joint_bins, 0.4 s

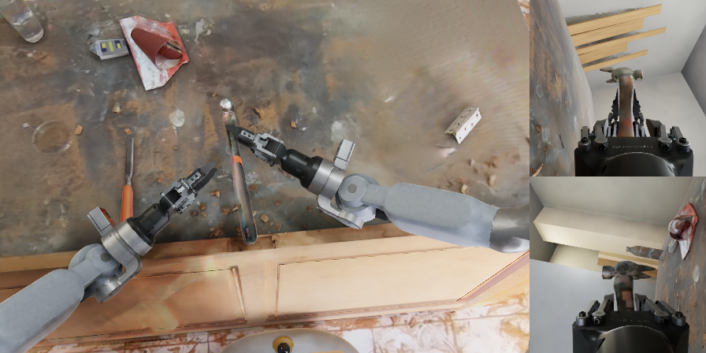R joints -17 55 -65 84 138 6 -36, 532 84 172, 54 84 12, 21 1 -98, 31. L joints 43 -24 45 -91 -130 4 51, 459 130 156, 60 -79 11, -20 -2 98, 59. Camera 106 58 973, 37 -4 -93, -10 -100 0

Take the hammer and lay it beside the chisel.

128 128 128 128 128 128 128 0 121 116 126 129 127 127 115 151
